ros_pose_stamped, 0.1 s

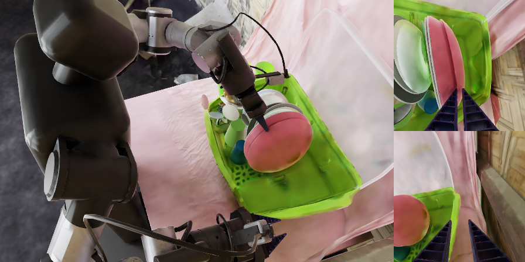R 327 -415 298, 96 -4 -29, -9 -99 -15, 31. L 449 -144 250, 39 -56 -73, -22 -83 52, 10. Camera 88 -497 1026, 19 47 -86, 93 -38 0
right_pose: {position: {x: 0.3268, y: -0.4152, z: 0.2977}, orientation: {x: -0.799, y: 0.079, z: -0.595, w: 0.034}}
right_gripper: {position: 0.0308}
left_pose: {position: {x: 0.4493, y: -0.1441, z: 0.2499}, orientation: {x: 0.929, y: -0.048, z: 0.224, w: 0.292}}
left_gripper: {position: 0.0098}

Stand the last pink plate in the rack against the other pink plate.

right_pose: {position: {x: 0.3268, y: -0.4150, z: 0.2976}, orientation: {x: -0.799, y: 0.080, z: -0.595, w: 0.034}}
right_gripper: {position: 0.0306}
left_pose: {position: {x: 0.4396, y: -0.1194, z: 0.2782}, orientation: {x: 0.929, y: -0.049, z: 0.226, w: 0.288}}
left_gripper: {position: 0.0114}
